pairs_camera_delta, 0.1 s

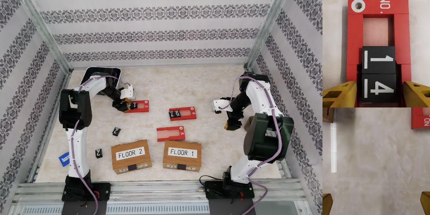R 284 48 874, -29 55 78, -7 -83 56, 88. L -178 -15 1059, 54 46 70, 3 83 -56, 45. Camera 893, -3 -56 -83

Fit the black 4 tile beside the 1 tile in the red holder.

R: position x=+0 y=+0 z=+0 | L: position x=-4 y=-3 z=-23 rotation rx=-1.7 ry=-0.5 rz=+1.4 grip=+1
